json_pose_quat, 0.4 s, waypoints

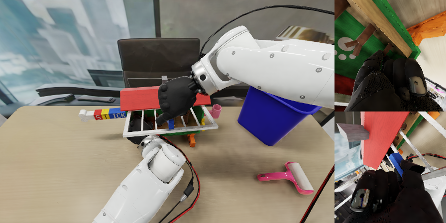R 479 -10 259, 19 0 -98, 6 -100 1, 10, tips -13 -141 199, -12 -155 192, -21 -125 110, -6 -125 109, 8 -117 98. L 588 88 123, 91 -27 -31, 26 96 -6, 8, tips -5 136 201, 1 148 191, -19 123 108, -9 124 94, 8 116 92. Camera 166 -8 612, 69 1 -72, 1 -100 0
{"right": {"position": [0.479, -0.010, 0.259], "rotation": [0.004, 0.995, 0.030, 0.094], "gripper": 0.010, "thumb": [-0.013, -0.141, 0.199], "index": [-0.012, -0.155, 0.192], "middle": [-0.021, -0.125, 0.110], "ring": [-0.006, -0.125, 0.109], "little": [0.008, -0.117, 0.098]}, "left": {"position": [0.588, 0.088, 0.123], "rotation": [0.578, 0.089, 0.805, -0.101], "gripper": 0.008, "thumb": [-0.005, 0.136, 0.201], "index": [0.001, 0.148, 0.191], "middle": [-0.019, 0.123, 0.108], "ring": [-0.009, 0.124, 0.094], "little": [0.008, 0.116, 0.092]}}

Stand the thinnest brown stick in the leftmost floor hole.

{"right": {"position": [0.479, -0.010, 0.258], "rotation": [0.005, 0.995, 0.031, 0.094], "gripper": 0.000, "thumb": [-0.015, -0.142, 0.199], "index": [-0.013, -0.155, 0.193]}, "left": {"position": [0.588, 0.088, 0.111], "rotation": [0.581, 0.087, 0.803, -0.104], "gripper": 0.000}}
